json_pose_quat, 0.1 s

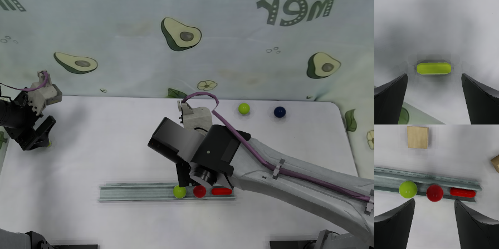R 185 -36 100, 32 3 -95, 15 -99 2, 53. L 313 381 47, 22 -29 -93, -76 -65 2, 73. Camera 42 2 729, 39 -2 -92, -2 -100 1
{"right": {"position": [0.185, -0.036, 0.100], "rotation": [0.003, -0.984, -0.076, -0.163], "gripper": 0.053}, "left": {"position": [0.313, 0.381, 0.047], "rotation": [0.089, 0.893, -0.409, 0.166], "gripper": 0.073}}

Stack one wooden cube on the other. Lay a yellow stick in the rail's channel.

{"right": {"position": [0.205, -0.096, 0.104], "rotation": [0.038, -0.956, -0.256, -0.139], "gripper": 0.054}}
